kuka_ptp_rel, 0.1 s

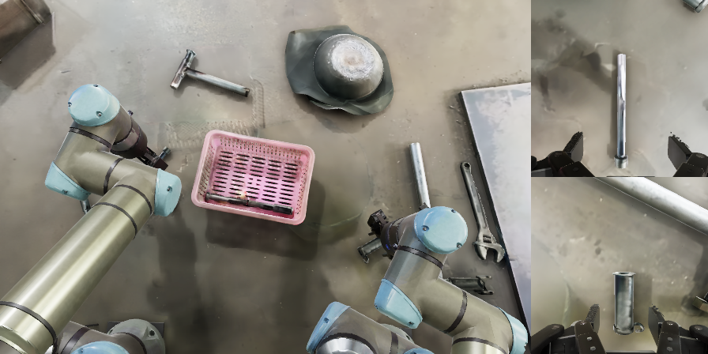R joints 63 -120 150 -120 -90 -147, 265 -284 72, 0 0 -100, -86 -50 0, 54. L joints 73 -84 124 -130 -91 18, 465 292 70, 0 0 -100, 57 82 0, 87. Camera 196 -7 973, 24 0 -97, 2 -100 0

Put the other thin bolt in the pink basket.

R: GRIP(53.2)
L: PTP_REL {A1 0.19, A2 0.24, A3 0.66, A4 -0.67, A5 -0.08, A6 0.19}
L: GRIP(46.0)
